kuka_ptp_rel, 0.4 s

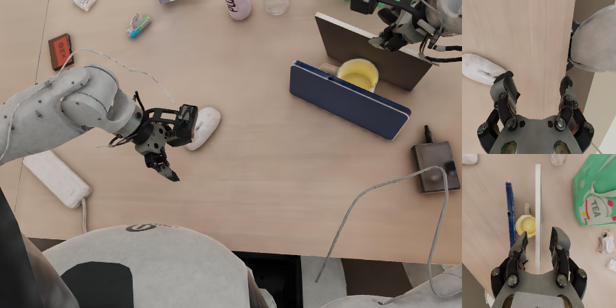R joints -30 -32 47 -78 -18 -50 66, 522 -330 216, 33 47 -82, 87 -49 6, 45. L joints 14 -42 -2 -104 0 -36 -66, 282 102 142, -34 -40 -85, -93 0 37, 85. Camera 137 -201 859, 21 24 -95, 4 -97 -24

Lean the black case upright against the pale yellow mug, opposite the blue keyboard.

R: PTP_REL {A1 9.25, A2 2.89, A3 -3.51, A4 6.02, A5 10.32, A6 -6.07, A7 7.67}
R: GRIP(46.2)
L: GRIP(85.5)
